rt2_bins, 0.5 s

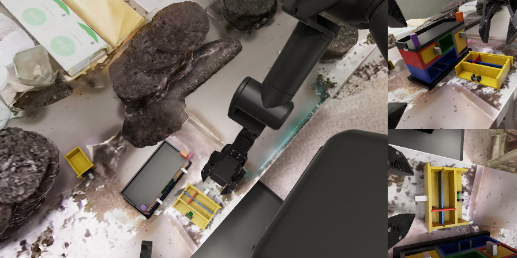R 217 -56 56, -7 50 -86, 99 13 0, 61. L 228 196 130, 59 -59 -56, -25 52 -82, 108. Camera 178 68 946, 22 -23 -95, -72 -69 0

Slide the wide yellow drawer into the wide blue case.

0 130 134 113 128 128 128 190 128 128 128 128 128 128 0
